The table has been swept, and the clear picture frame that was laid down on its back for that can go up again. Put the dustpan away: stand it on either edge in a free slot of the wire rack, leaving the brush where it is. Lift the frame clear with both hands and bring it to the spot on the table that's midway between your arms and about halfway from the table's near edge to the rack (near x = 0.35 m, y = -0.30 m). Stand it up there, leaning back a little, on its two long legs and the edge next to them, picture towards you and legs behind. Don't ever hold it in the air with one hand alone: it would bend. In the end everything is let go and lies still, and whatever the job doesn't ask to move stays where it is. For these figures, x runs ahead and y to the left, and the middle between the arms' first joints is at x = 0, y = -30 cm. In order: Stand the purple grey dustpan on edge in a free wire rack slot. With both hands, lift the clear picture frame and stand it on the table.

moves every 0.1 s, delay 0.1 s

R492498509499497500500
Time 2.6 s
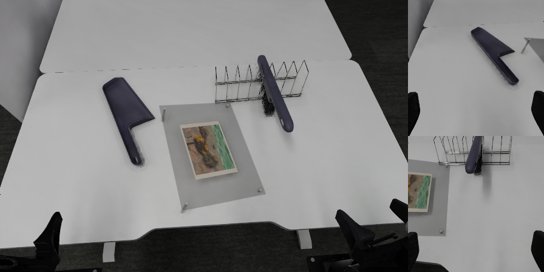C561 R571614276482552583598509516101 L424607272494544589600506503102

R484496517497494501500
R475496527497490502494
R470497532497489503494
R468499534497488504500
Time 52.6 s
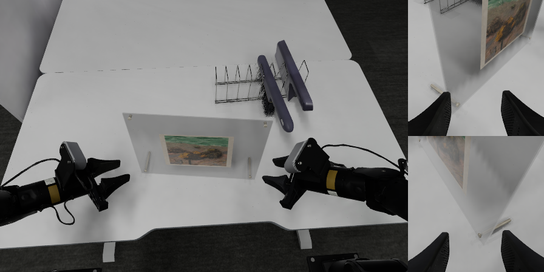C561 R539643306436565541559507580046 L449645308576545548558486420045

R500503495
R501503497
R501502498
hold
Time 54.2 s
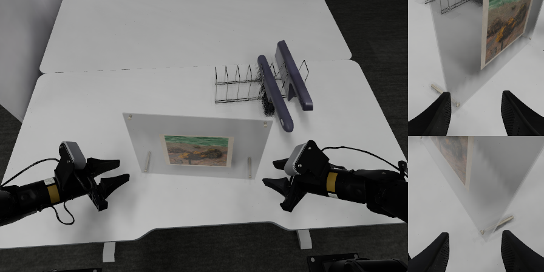C561 R539644304437566540559507580046 L449644308576545548559486420045

done
